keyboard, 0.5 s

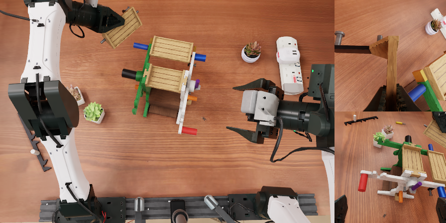R 143 585 188, -80 52 29, 17 -28 95, 83. L -144 681 479, 72 64 25, 64 -49 -59, 7. Camera 880, -1 95 30, 100 1 0

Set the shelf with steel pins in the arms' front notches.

R> a20 r17 i5 q10 l7 x1 L> d43 r47 s37 k5 l3 x7
